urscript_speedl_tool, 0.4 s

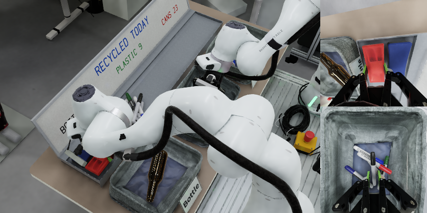R 181 1155 899, -28 91 -30, -89 -13 43, 27. L -187 1135 642, 6 100 -4, -85 7 52, 53. Camera 1199, 1 80 60, 100 -1 0

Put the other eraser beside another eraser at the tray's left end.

speedl(in_tool([-0.001, -0.001, 0.008, 0.01, 0.00, -0.02]), a=5) # right
rq_move(255) # right
speedl(in_tool([0.000, 0.000, -0.027, 0.00, 0.00, 0.02]), a=5) # left
rq_move(58) # left
